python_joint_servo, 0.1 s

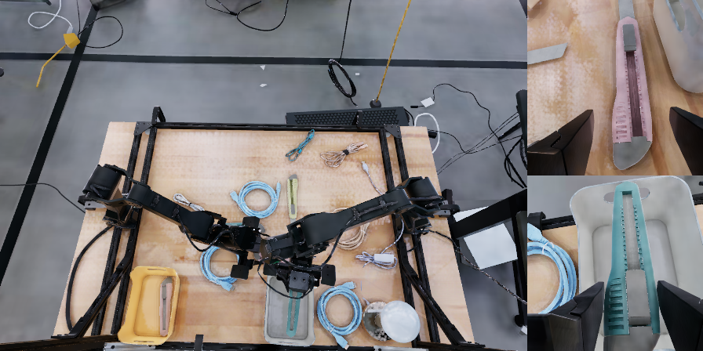R joints 19 112 91 -54 -32 -57, -218 -84 133, -57 4 -82, 12 99 -4, 35. L joints -14 107 57 1 -4 -3, -111 11 51, -11 -66 -74, -99 16 0, 49. Camera -295 4 1033, 41 1 -91, 2 -100 0
right.servo_j([0.334, 1.948, 1.592, -0.939, -0.563, -0.998])
right.gripper.move(0.035)
left.servo_j([-0.251, 1.867, 1.001, 0.025, -0.073, -0.052])
left.gripper.move(0.049)

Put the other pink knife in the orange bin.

right.servo_j([0.350, 2.000, 1.636, -0.991, -0.530, -1.091])
right.gripper.move(0.000)
left.servo_j([-0.259, 1.897, 1.005, 0.051, -0.083, -0.060])
left.gripper.move(0.050)
